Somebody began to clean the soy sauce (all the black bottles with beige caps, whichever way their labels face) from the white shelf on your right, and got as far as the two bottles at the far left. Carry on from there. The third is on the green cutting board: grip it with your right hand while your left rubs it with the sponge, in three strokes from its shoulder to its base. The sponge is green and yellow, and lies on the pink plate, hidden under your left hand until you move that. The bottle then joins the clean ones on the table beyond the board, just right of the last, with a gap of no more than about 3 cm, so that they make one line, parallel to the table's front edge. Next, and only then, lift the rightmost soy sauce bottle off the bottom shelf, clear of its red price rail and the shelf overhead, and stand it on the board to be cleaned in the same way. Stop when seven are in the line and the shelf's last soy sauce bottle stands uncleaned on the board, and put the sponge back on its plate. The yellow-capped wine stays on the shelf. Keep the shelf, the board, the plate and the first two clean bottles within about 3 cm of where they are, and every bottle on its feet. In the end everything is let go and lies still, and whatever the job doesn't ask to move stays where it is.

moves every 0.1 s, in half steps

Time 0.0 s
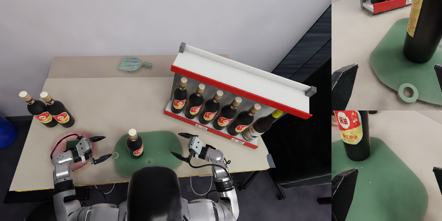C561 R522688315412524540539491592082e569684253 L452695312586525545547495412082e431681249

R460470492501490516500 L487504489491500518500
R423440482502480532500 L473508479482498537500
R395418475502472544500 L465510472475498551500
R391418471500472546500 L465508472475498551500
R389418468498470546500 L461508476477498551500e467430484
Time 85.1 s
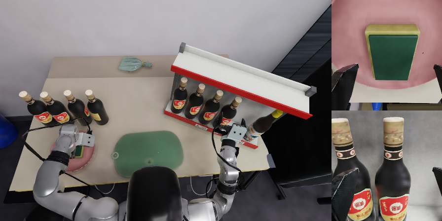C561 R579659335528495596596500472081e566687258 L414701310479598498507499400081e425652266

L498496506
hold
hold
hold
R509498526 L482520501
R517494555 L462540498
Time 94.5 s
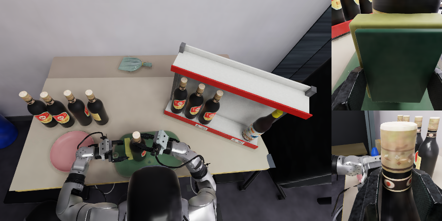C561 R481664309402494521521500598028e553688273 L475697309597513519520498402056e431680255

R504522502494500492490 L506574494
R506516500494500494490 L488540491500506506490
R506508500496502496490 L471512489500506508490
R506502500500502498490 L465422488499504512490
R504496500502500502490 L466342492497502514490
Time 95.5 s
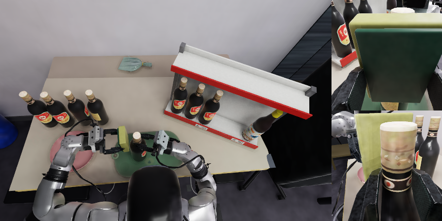C561 R481664309402495520520500598028e554688273 L474664308598512517518499402056e423662255

R500526504492502492490 L516514501500500498490
R498524502492502492490 L506546500499500512490
R496524502492502494490 L504570500497500522490
R498522502494502494490 L504588500497502518490
R498522502494502494490 L502604500495500512490
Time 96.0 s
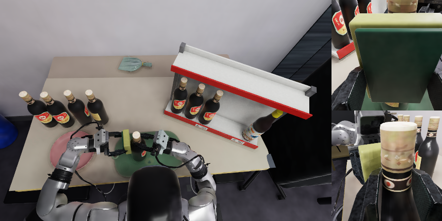C561 R481664309402495521521500598028e553688273 L476674309597516518518500402056e424667255

R500522502494502494490 L502612498498500500490
R502520500494502494490 L504626496496500500490
R502520500494500494490 L504614494502504496490
R504520500494500494490 L504614492
R504522500494500494490 L506594492
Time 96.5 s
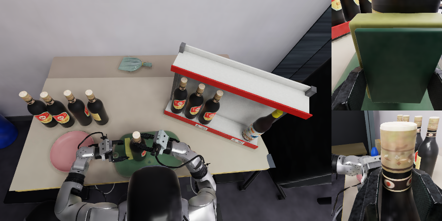C561 R481664309402495521521500598028e553688273 L475697309597513519519499402056e430679255

R504522500494500494490 L506574492
R504514500496500496490 L486538491
R506508500 L467512488500504506490
R504504498498500498490 L460422490498502510490
R504498498502500500490 L464342494497500514490
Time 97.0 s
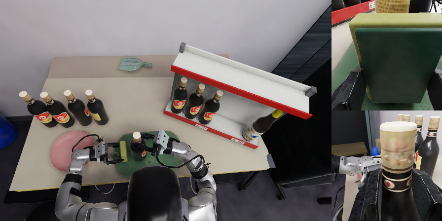C561 R481664309402495520520500598028e553688273 L468697307596520519519499402056e429677255

R502502500500500500490 L504288496500504498490
R504508500498502498490 L536278500501506480490
R504512502496502496490 L550348503501504472490
R502518502494502494490 L554420505501502476490
R502522502494502494490 L536486504501500486490
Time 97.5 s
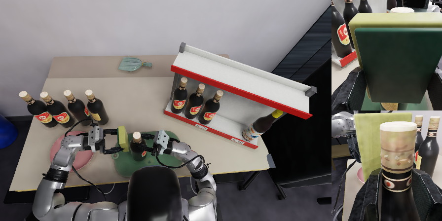C561 R481664309402495520520500598028e553688273 L474664308598510517518499402056e423662255

R500526502492502492490 L518512501500500498490
R498524502494502492490 L506546500497500512490
R496524502492502494490 L506570500499500522490
R496522500494500494490 L504588500499500518490
R498522500494500494490 L502604500497500512490
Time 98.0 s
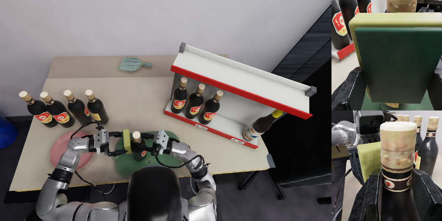C561 R481664310402495521521501598028e553688273 L476672308597517518518500402056e423665255

R500520500494500494490 L502614498496500500490
R502520500494500494490 L504616496500502496490
R502520500494500494490 L506616494
R502520500494500494490 L506614492498504500490
R502522500494500494490 L506594492
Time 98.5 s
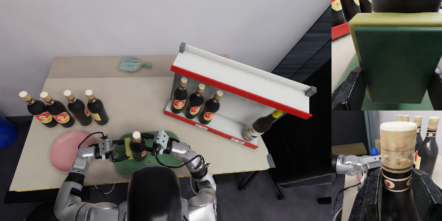C561 R481664310402495521521500598028e553688273 L476697309597513519519499402057e430679255

R504522500494500494490 L506576494
R504508498498500496490 L487540489500504506490
R504496496502500500490 L465512486500504506490
R504496498 L443492485499504510490
L429484486497502512490
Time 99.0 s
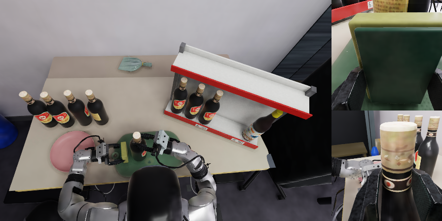C561 R481664309402495521521500598028e553688273 L468703307597518518518499402056e431680256

L454486490498502508490e478468499
L482492495e488482501
L502500496
L506500498
L506500500
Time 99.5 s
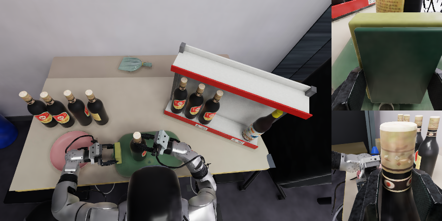C561 R481664309402495521521500598028e554688273 L463702306596521517518498402056e429677256

L506498500
L506498500
L506500500
L506500498
L506500498
L506500498
L504500500
L504500500
L504500500
L504500498
L504500500
R498476496506498506490 L504500500
R496450492511496513490 L504500498
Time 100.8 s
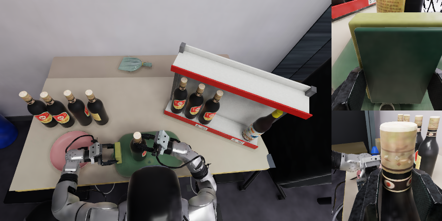C561 R482664309402496521521500598028e553688274 L464702306596521517518498402056e429677256

R492432500511496513490 L504500500
R490416505511496513490 L504498500
R464420546511516517490 L504500498
R440444587507536516490 L504500498
R424464614507550512490 L504500498
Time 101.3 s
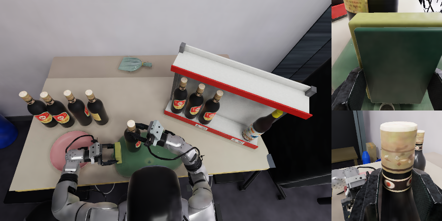C561 R474657320406494533533500594028e544684281 L464702306596521517518498402056e429677256

R426466622509556510490 L504500498
R426460620511556511490 L504500498
R422456618513554511490
R422456616516554509490
R426456614518552507490
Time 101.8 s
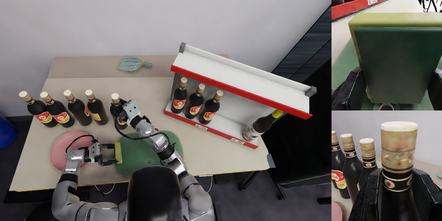C561 R458657349429495570570501571028e522676287 L464702306596521517518498402056e429677256

R448478579516536507490
R472498547518522507490
R487506515514508505490
R490492501516502505490
R488468491518498507490
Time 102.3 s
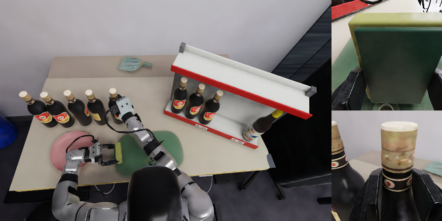C561 R455667359441496581581502559028e512667287 L464702306596520517517498402056e429677256

R486484491510496501490
R488494491504496496490
R490506492500496494490
R490504492500496494490
R488504491502496494490
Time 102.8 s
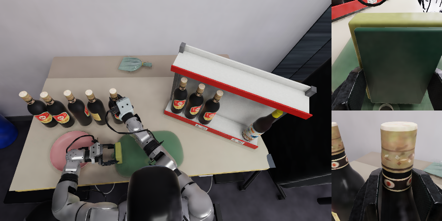C561 R455667358441495581581502559028e512668287 L464702306596520517517498402056e429677256

R488504491
R488502493
R488502493
R490504494
R490504494
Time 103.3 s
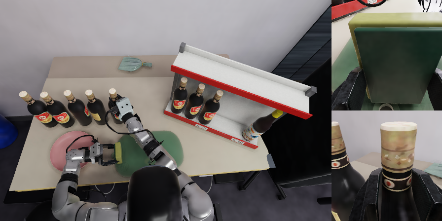C561 R455667358441494580580502559028e512668287 L464702306596520517517498402056e429677256

R490502494
R490504494
R490502494
R490502494
R490502494
R490502494
R490502492500498496540
R492502492500498496540
R520498463502490498540
R541486432506478500527
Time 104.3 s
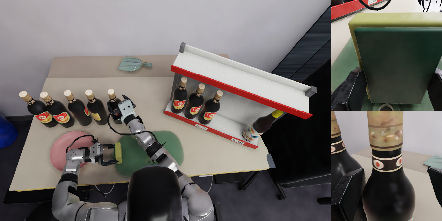C561 R459672356440499580580502560074e516673286 L464702306596520517517498402056e429677256

R570466423508478502513
R576452428510482502500
R599458449508492504500
R614464462506500504500
R623464474508514506500
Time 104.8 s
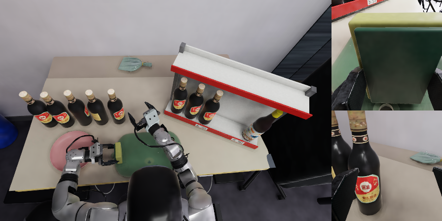C561 R484669346438498578578498562081e537688279 L464702306596520517517498402056e429677256

R629464480510526508500
R633464487512536509500
R639466491512542507500
R641468493512542507500
R643470493512542505500
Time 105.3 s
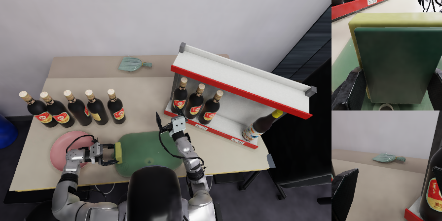C561 R515665344463492593593497537081e548692269 L464702306596520517517498402056e429677256

R645472493512540505500
R645472493512538505500
R647474493512542507500
R647474493512546507500
R649474493512554505500
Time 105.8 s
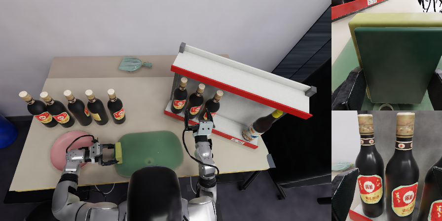C561 R547661343496486599600499504081e554693263 L464702306596520517517498402056e429677256

R653476492512562503500
R602486493508542500500
R550494495504520500500
R514498497502506500500e494502502
R506498498
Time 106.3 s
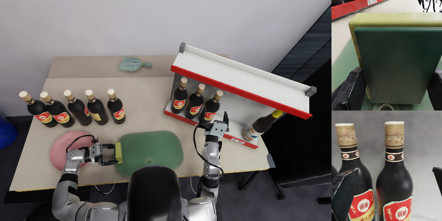C561 R562660342518483597598501482081e555693262 L464702306596520517517498402056e429677256

R504498498
R502494500
R500494500
R500494500
R500494498
R500494498
R502496498
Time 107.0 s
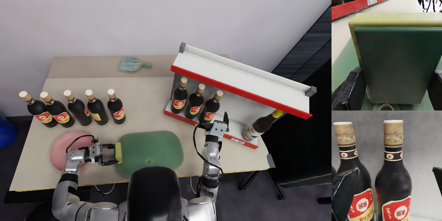C561 R562660342518483597598500481081e554693263 L464702306596520517517498402056e429677256

R502494500
R500494500
R500496500
hold
R500496500
R505492526
R511488555
R514490571
R517498569
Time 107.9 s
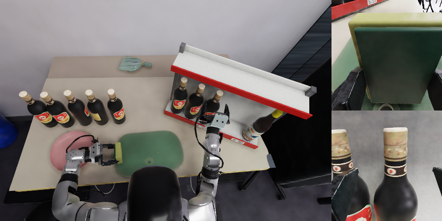C561 R564658351518482597598501482081e554690269 L464702306596520517517498402056e429677256

R513502555
R510500543
R505498522
R501494510
R500492502
